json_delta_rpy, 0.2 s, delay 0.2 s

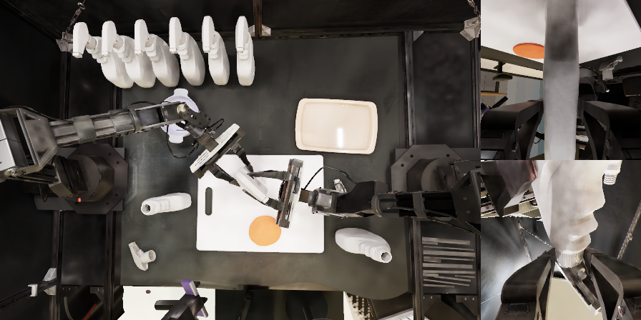R -7 7 217, 22 96 18, -98 22 0, 29. L 9 25 137, -60 -62 -50, 72 -69 0, 35. Camera 2 -16 856, 7 7 -100, 1 -100 -7

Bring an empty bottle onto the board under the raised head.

{"right": {"position": {"x": -0.7, "y": 0.9, "z": 2.2}, "rotation": {"roll": -0.5, "pitch": 0.0, "yaw": 0.1}, "grip": 0.84}, "left": {"grip": 0.00}}
